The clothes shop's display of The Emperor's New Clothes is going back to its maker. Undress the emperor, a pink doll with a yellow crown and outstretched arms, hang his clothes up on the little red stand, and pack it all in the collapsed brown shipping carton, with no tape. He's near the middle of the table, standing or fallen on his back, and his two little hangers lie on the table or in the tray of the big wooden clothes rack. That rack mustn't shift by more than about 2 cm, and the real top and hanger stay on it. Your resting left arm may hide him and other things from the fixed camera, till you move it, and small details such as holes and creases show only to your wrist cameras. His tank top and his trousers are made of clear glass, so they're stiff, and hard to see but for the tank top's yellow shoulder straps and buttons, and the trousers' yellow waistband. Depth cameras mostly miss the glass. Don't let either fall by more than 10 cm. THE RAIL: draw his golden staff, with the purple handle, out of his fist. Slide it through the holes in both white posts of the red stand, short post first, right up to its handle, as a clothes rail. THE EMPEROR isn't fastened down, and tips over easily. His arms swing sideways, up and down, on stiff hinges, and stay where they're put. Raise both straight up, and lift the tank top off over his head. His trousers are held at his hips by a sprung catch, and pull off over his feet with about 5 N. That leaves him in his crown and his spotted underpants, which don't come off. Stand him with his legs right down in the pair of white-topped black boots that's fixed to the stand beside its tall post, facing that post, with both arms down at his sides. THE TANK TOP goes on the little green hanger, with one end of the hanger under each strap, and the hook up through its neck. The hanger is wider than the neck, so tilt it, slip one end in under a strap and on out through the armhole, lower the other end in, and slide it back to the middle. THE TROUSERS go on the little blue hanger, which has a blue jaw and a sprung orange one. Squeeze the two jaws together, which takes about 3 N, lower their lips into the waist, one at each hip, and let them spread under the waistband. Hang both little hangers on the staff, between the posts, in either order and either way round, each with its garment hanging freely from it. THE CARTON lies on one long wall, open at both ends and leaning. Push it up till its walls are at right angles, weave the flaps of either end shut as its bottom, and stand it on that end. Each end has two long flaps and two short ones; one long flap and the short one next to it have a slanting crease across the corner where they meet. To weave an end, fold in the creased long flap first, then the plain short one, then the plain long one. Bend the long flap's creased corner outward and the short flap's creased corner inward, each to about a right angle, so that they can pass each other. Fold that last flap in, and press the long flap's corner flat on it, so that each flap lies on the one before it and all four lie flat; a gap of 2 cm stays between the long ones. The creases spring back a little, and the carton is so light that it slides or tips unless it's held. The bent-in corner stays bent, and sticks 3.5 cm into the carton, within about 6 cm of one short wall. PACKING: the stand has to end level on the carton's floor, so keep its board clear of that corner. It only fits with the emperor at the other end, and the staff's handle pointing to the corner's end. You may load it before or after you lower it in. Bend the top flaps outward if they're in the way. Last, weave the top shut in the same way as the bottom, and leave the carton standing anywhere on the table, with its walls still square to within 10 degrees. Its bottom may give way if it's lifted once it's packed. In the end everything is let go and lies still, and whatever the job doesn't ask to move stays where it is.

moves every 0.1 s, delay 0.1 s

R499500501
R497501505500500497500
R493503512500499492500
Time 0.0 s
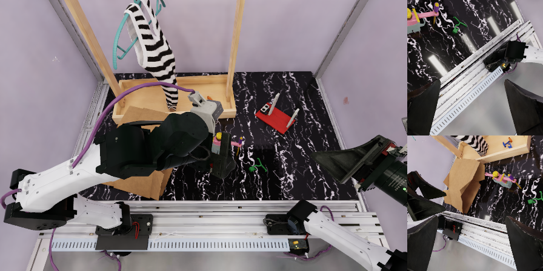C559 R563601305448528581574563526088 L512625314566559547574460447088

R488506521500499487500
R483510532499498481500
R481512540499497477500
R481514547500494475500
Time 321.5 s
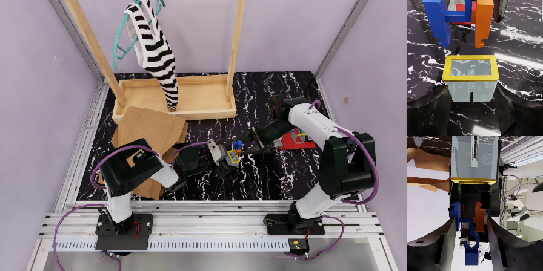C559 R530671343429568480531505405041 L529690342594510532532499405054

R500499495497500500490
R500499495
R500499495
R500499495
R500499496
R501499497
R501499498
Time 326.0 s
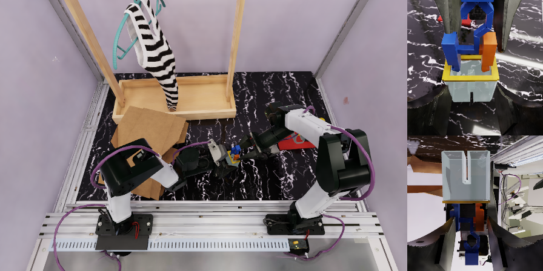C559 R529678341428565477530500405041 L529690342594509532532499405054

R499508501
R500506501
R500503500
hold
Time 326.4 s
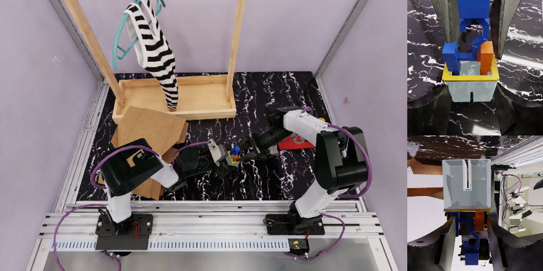C559 R528680341427565477530499405041 L529690342594510532532499405054

hold
hold
hold
hold
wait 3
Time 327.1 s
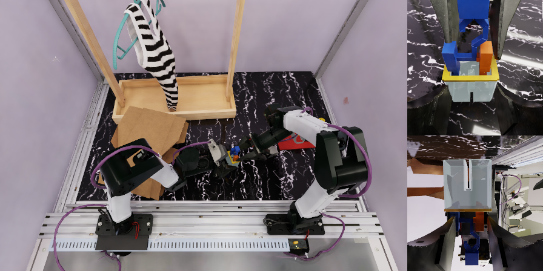C559 R528680342427565477530500405041 L529690342594510532532499405054

hold
hold
hold
hold
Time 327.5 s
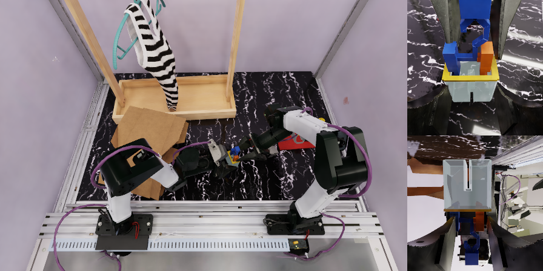C559 R528680341427564477531501405041 L529690342594510532532499405054

hold
hold
R500501499499500500509
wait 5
R500501500499500499514
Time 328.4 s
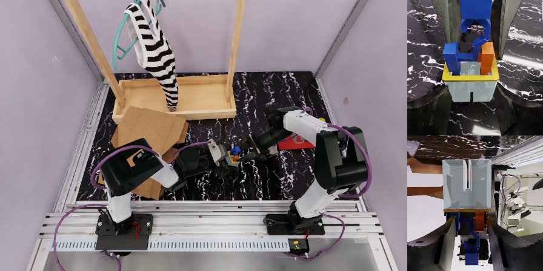C559 R528680341427564477531501405041 L529690342594510532532499405054

hold
R501501500500500499496
R501500500500500499489
R501499500501500499492
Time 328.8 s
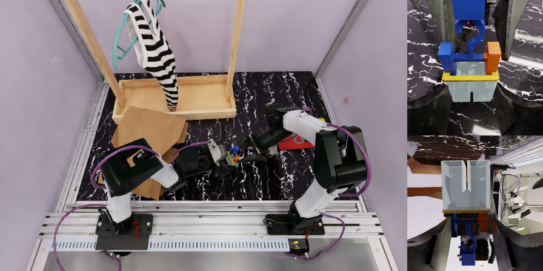C559 R528680341427564476531500405047 L529690342594510532533499405054

hold
hold
hold
R501499500501500499505
R501499501501500499505
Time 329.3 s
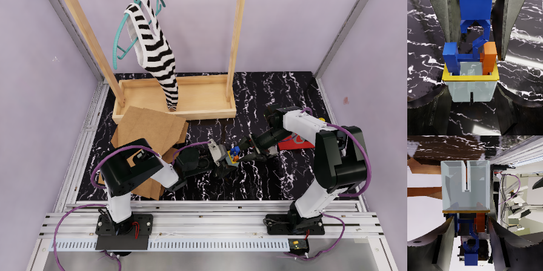C559 R528680341427564476531500405044 L529690342594510532533499405054

R501499501
hold
hold
hold
R500499501501500499513
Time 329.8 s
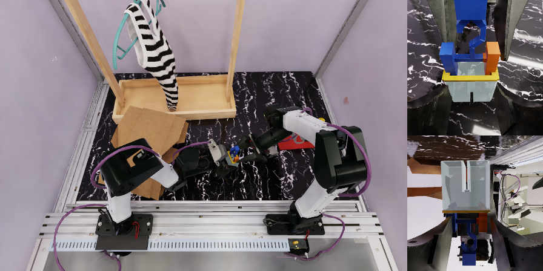C559 R528680341427564476531500405049 L529690342594510532533499405054

R500499501501500499513
R500499501501500499509
hold
R500498501
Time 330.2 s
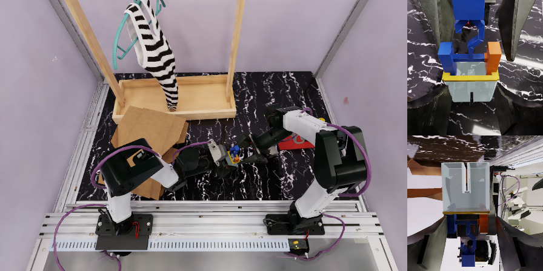C559 R528681341428565476531500405062 L529690342594510532532499405054

R499498501
R499498501
R499497501
R499497501
R499497501
R499497501
R499497501
R499497501
R499498501
R499498500
R499498501
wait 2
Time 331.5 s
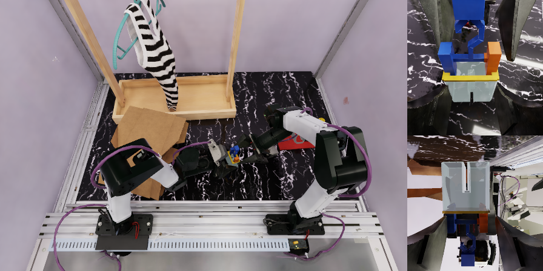C559 R528681341428565476531500405062 L529690342594510532532499405054

hold
R500494501501501496500
R500489501502501492500
R500482502504501486500
R501478502505502483500
R502480502503502481500
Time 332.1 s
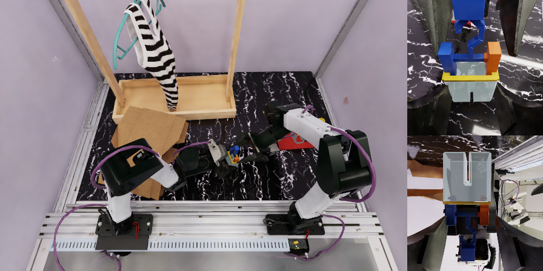C559 R528677341432571479532502405062 L529690342594510532532499405054

R504485500501503481500
R505489500500504481492
R506491500500504482492
R507491500500504484490
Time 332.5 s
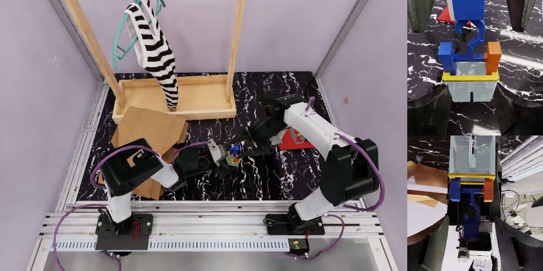C559 R527670342444581483532503405057 L529690342594510532532499405054

R506492501500504486500
R506496501500503490500
R505500500499503493500
R505501500499502496500
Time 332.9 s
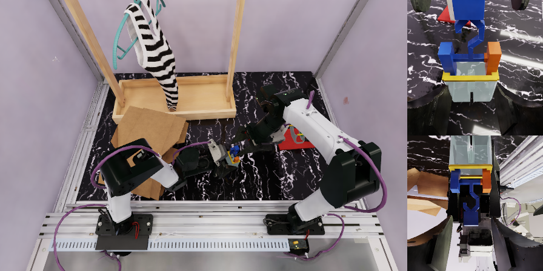C559 R528668342453587485530500405050 L529690342594510532532499405054

R503501501499502497500
R502500502
R502500502
R501500502
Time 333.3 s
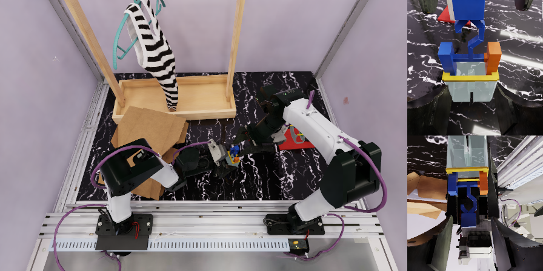C559 R528668342455588485529499404050 L529690342594510532532499405054

R501500503
R501499503
R501499503
R501499503
R501500503
R501500503
R501500502
R501501502
R501500502
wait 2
R501500502
R501501502
R500501502
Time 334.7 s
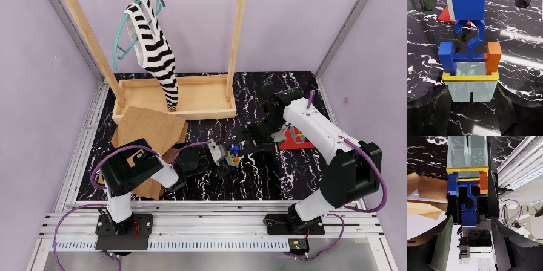C559 R529668342455588485529499404050 L529690342594510532532499405054

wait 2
R500501501501500500490
R500502500502500500490
R499503500502500500485
R499503499502499500491
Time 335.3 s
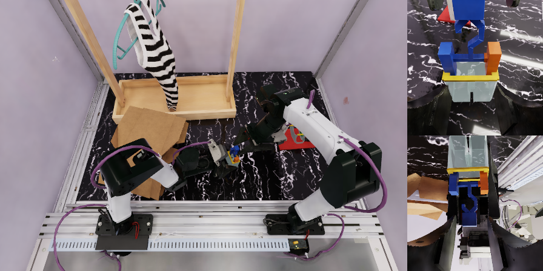C559 R529668342456588486529499404040 L529690342594510532532499405054

R499503500502499500462
R499504500502499500467
R500504500502500500480
R500504500501500500484
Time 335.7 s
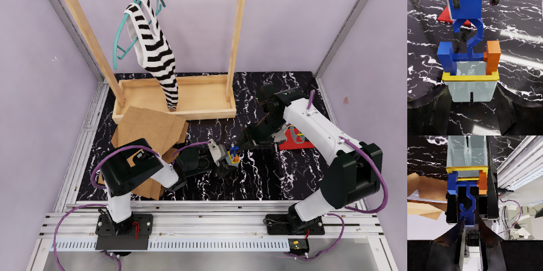C559 R529667342456589486529499404017 L529690342594510532532499405054

R500504500501500500484
R500504500501500500484
R500505500
R500505500
R500505500
R500505500
R500505500
R500504500
R500504500
R500503501
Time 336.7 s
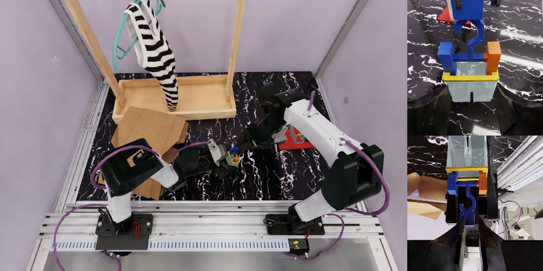C559 R529668341456589487529500404017 L529690342594510532532499405054

R500503501
R500503501
R500503501
R500503501
R500503501
R500503501
R500502501
R500502501
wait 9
L500498500500500499524
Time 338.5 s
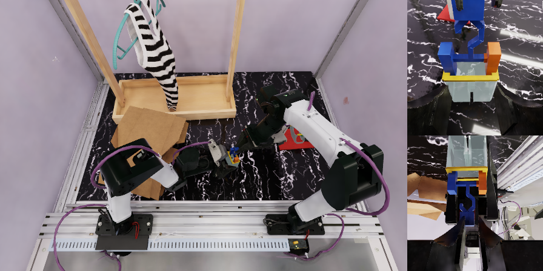C559 R529668341456589487529500404017 L529690342594510532532499405054

L500498500500500499524
L500498500501500499523
R499499498 L499504499
R499497496 L498508498498500503500
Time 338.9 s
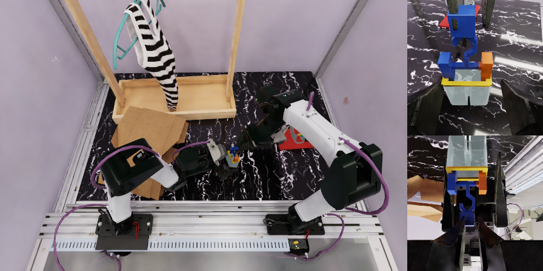C559 R529669342457589488528501404017 L530688342594506532532500405077

R499497496 L498511498497500504500
R499497496 L497513498497500505500
R499497496 L489512496497500505500
R499497496 L481511493497500505500
R499497496 L482511493497500505500
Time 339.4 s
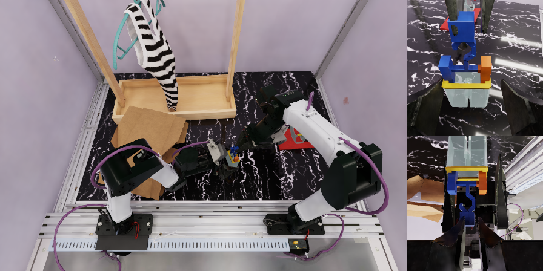C559 R529669342457589488528501404017 L530687342595505532532501405077

R499497496 L478511491497500505500
R499497497 L478512494497500505500
R499497497 L475515495496499506500
R499497498 L477515495496499506500
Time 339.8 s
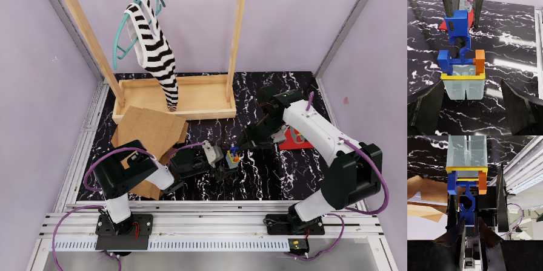C559 R529669342457589488528501404017 L526685340595504531531501405077

R499497498 L480514495496499505500
R499497498 L482515495497499505500
R499497498 L481516495496499506500
R499497498 L481516496496499506500
